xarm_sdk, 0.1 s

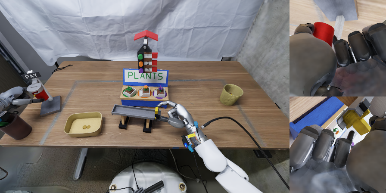R 409 -29 128, 17 95 -27, -98 19 2, 39, tips -73 -141 220, -71 -189 221, -31 -144 124, -10 -148 122, 4 -150 110. L 501 579 102, 43 -46 -78, 70 72 -4, 44, tips -55 135 228, -54 191 229, -23 143 133, -4 147 129, 10 155 118. Camera 42 15 612, 69 3 -73, 3 -100 -1
right.set_servo_cartesian([408.8, -28.7, 128.5, 176.4, 74.1, -104.1])
right.set_gripper_position(347)
right.move_thumb(-72.5, -140.8, 220.3)
right.move_index(-70.9, -189.4, 221.3)
right.move_middle(-31.4, -144.0, 123.8)
right.move_ring(-9.9, -148.0, 121.6)
right.move_little(4.5, -149.5, 110.3)
left.set_servo_cartesian([500.9, 578.7, 102.4, -177.4, 38.7, 137.4])
left.set_gripper_position(401)
left.move_thumb(-55.4, 134.7, 227.5)
left.move_index(-54.0, 191.2, 229.2)
left.move_middle(-22.8, 143.4, 133.0)
left.move_ring(-3.7, 147.4, 129.4)
left.move_little(10.5, 154.5, 117.6)

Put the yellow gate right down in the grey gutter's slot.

right.set_servo_cartesian([406.2, -35.8, 138.9, 178.9, 75.0, -101.9])
right.set_gripper_position(380)
right.move_middle(-31.4, -143.9, 124.0)
left.set_servo_cartesian([500.5, 580.6, 112.6, -177.4, 38.7, 137.6])
left.set_gripper_position(0)
left.move_thumb(-55.7, 134.2, 227.6)
left.move_little(10.5, 154.6, 117.5)
